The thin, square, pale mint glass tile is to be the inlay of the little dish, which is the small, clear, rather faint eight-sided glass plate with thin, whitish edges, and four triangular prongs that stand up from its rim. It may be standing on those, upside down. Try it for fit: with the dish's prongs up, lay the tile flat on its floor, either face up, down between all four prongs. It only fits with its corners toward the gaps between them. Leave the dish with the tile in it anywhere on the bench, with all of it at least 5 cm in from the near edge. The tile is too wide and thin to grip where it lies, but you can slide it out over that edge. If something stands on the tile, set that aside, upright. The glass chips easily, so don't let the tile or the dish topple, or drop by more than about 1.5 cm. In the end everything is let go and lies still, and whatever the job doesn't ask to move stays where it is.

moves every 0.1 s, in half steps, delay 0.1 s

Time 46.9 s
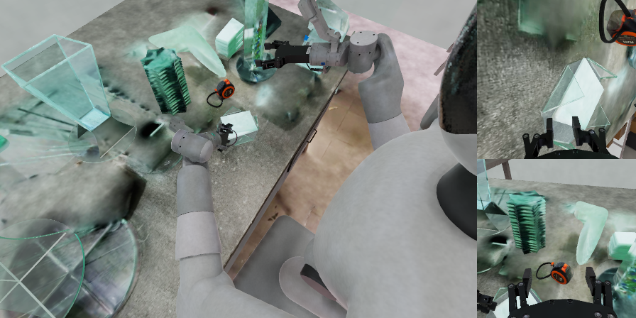C561 R517617404412529537538498592071e609643321 L491671368529573562531432566029e484626249

L493496484500500500505
L491496479500500500506
L489496474
L487484466501500499505
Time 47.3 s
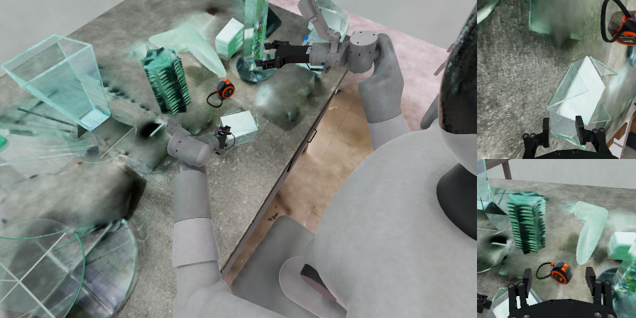C561 R517617404412529537538498592071e609643321 L489671364528574561531432567036e483627245

L483472459506500497500
L477454453511500495511
L476440449516500493509
L478436454516500493514e505514445
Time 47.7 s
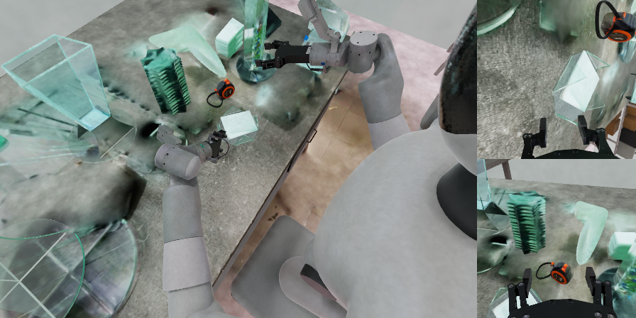C561 R517617404412529537538498592071e609643321 L485662355531568567529427561046e481628236

L482438461517500492509e514516456
L493462481511500495506
L496490493
L503498500
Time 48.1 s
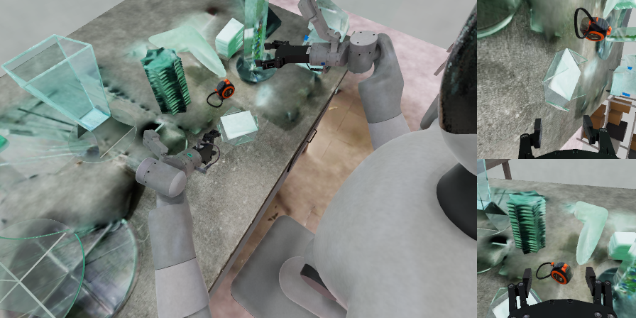C561 R517617404412529537538498592071e609643321 L482654350533562571526421556055e482629229

hold
hold
hold
hold
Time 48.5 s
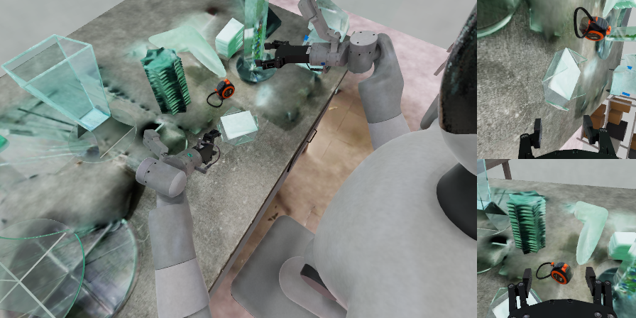C561 R517617404412529537538498592071e609643321 L482654350533562571526421556055e482629229

hold
hold
hold
hold
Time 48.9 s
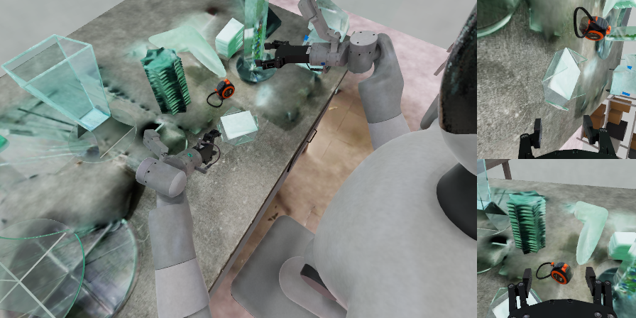C561 R517617404412529537538498592071e609643321 L483654350533562571526421556055e482629229

hold
hold
hold
hold
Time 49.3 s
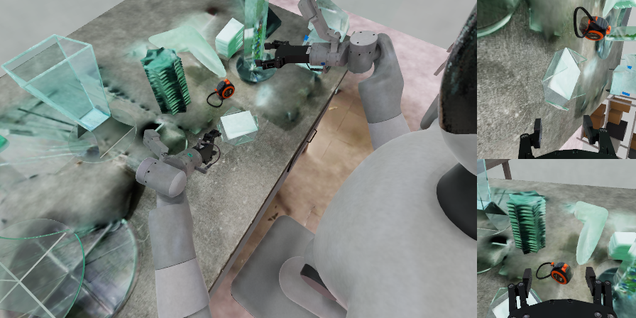C561 R517617404412529537538498592071e609643321 L483654350533562571526421556055e482629229

done
